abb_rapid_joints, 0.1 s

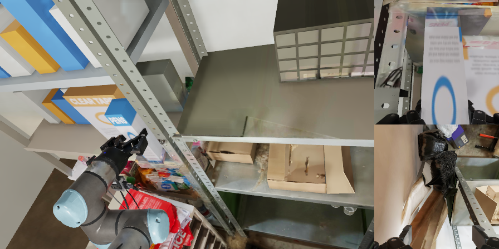R joints 45 -127 111 -94 -70 -42, 372 -360 428, 47 1 -88, -1 100 1, 87. L joints 99 -100 134 -193 -97 3, 511 486 382, 94 2 -34, -3 100 0, 60. Camera 140 -3 929, 54 43 -73, 24 -90 -35
T_ROB_R: MoveAbsJ [45.0,-126.9,111.0,-94.3,-69.8,-41.5], vmax, fine, tool0;
T_ROB_R: g_MoveTo 87.0;
T_ROB_L: MoveAbsJ [99.1,-100.3,134.1,-193.3,-97.1,2.8], vmax, fine, tool0;
T_ROB_L: g_MoveTo 60.5;

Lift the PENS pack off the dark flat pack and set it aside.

T_ROB_L: MoveAbsJ [98.9,-100.1,133.9,-193.3,-96.9,2.7], vmax, fine, tool0;
T_ROB_L: g_MoveTo 20.2;
